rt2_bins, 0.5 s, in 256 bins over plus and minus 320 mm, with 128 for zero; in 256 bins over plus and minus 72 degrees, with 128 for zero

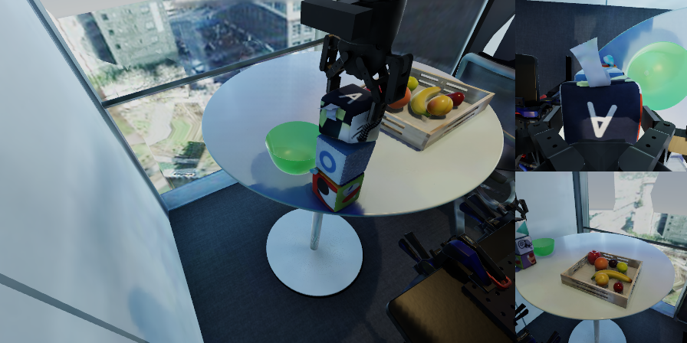R 422 246 229, 0 0 -100, 100 9 0, 85. Camera 150 525 463, 66 -24 -72, -42 -90 -9

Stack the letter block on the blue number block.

0 128 128 141 128 128 128 0
